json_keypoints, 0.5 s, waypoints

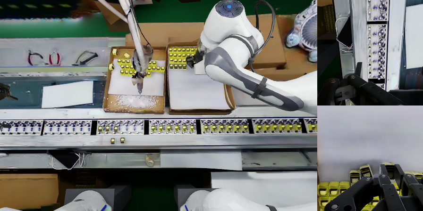R 577 -225 60, 3 2 -100, -5 100 1, 17. L 338 433 201, 0 0 -100, 100 0 0, 88. Camera 191 -54 762, 29 1 -96, 0 -100 -1
{"right": {"points": [573.3, -227.0, 180.1, 578.1, -243.6, 59.9, 576.1, -206.6, 60.5]}, "left": {"points": [338.3, 432.5, 320.8, 392.0, 432.8, 200.6, 283.8, 432.4, 200.9]}}

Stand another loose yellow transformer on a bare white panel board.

{"right": {"points": [424.2, -95.1, 194.3, 424.9, -104.6, 74.2, 424.2, -84.4, 74.3]}, "left": {"points": [338.4, 432.4, 320.8, 392.2, 432.7, 200.6, 283.8, 432.4, 201.0]}}
